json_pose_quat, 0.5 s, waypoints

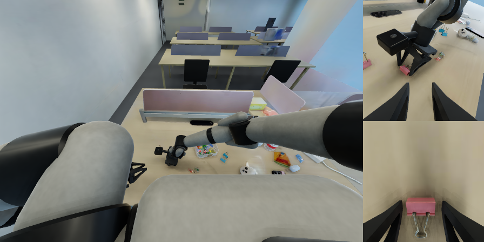R 373 136 15, 3 32 -95, 99 -12 0, 47. L 281 248 141, 47 -84 -27, -81 -53 25, 27. Base. Camera 63 60 690, 71 0 -71, 0 -100 0
{"right": {"position": [0.373, 0.136, 0.015], "rotation": [0.111, -0.737, -0.656, -0.121], "gripper": 0.047}, "left": {"position": [0.281, 0.248, 0.141], "rotation": [0.371, 0.733, -0.312, 0.478], "gripper": 0.027}, "base": [0.000, 0.000, 0.000]}

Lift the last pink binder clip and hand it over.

{"right": {"position": [0.372, 0.138, 0.015], "rotation": [0.116, -0.734, -0.657, -0.124], "gripper": 0.034}, "left": {"rotation": [0.370, 0.733, -0.311, 0.478]}, "base": [0.000, 0.000, -0.001]}
